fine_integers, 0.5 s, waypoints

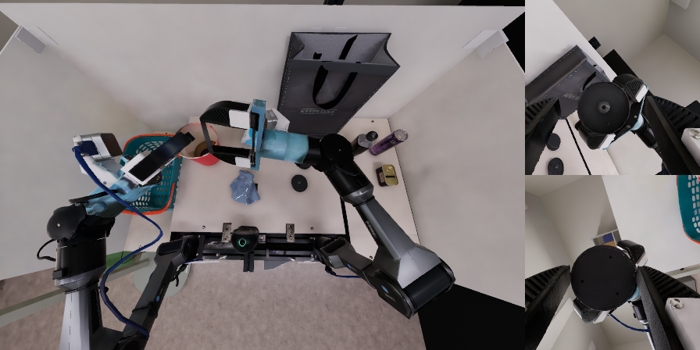R 274 81 419, 15 99 3, -33 8 -94, 74. L 258 129 430, 66 -75 12, -53 -33 78, 93. Camera 110 -25 690, 28 0 -96, 1 -100 0
27363,8063,41921,-14958,3762,1493,7366,25833,12894,42974,15491,463,11173,9337

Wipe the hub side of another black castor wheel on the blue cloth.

27352,8041,41759,-15026,3823,1392,5546,26460,11332,42394,15510,517,11234,9424
